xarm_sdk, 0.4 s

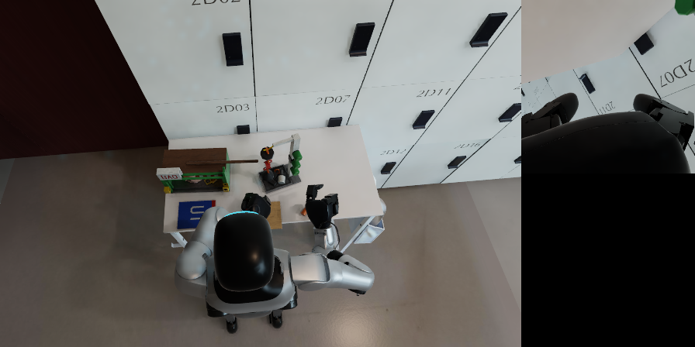R 275 -259 129, 76 -53 -39, 65 57 50, 58, tips -18 50 129, -20 118 126, -50 44 58. L 293 -4 15, 51 38 -77, 58 -81 -2, 45, tips 12 56 125, 13 110 132, 46 41 54. Camera -126 -34 1085, 46 -1 -89, -7 -100 -2
right.set_servo_cartesian([274.8, -259.1, 128.9, 127.5, 50.5, 85.8])
right.set_gripper_position(523)
right.move_thumb(-18.0, 49.5, 128.8)
right.move_index(-19.7, 117.7, 126.4)
right.move_middle(-50.2, 44.1, 58.4)
left.set_servo_cartesian([292.8, -3.7, 14.9, -178.5, -39.3, 34.8])
left.set_gripper_position(406)
left.move_thumb(11.9, 55.6, 124.7)
left.move_index(13.3, 109.6, 131.6)
left.move_middle(46.0, 40.6, 54.3)

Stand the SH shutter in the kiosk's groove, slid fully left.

right.set_servo_cartesian([275.0, -259.4, 129.0, 127.4, 50.5, 85.8])
right.set_gripper_position(560)
right.move_thumb(-18.0, 49.7, 128.8)
right.move_index(-19.7, 117.5, 126.4)
left.set_servo_cartesian([284.6, -12.2, 12.0, -177.6, -38.1, 33.8])
left.set_gripper_position(453)
left.move_thumb(11.8, 55.8, 124.7)
left.move_index(13.2, 109.4, 131.5)
